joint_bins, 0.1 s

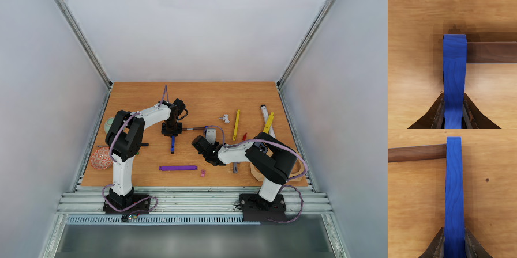R joints 53 104 43 3 34 43, 300 -68 20, 71 2 -71, -1 -100 -3, 14. L joints -29 121 86 -55 -1 -30, 340 117 23, 0 1 -100, 1 -100 -1, 14. Camera -107 4 858, 51 0 -86, 0 -100 0

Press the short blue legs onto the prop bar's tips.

128 128 128 129 128 128 0 128 128 127 129 128 128 0
